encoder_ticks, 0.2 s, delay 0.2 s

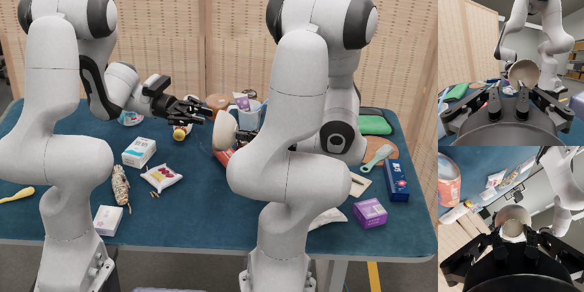R joints -5 14 -19 -153 76 82 -3, 345 -130 202, 12 99 0, -86 10 49, 49. L joints 3 30 -5 -124 -73 84 109, 425 -14 201, -33 -95 1, -95 33 1, 40. Camera -871 -207 1088, 79 9 -61, 11 -99 0
1995,2207,1837,305,2909,2983,2008,49,2086,2389,1993,637,1217,3001,3288,40

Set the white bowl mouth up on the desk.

1996,2204,1836,299,2910,2988,2012,38,2084,2383,1992,632,1216,3005,3287,40
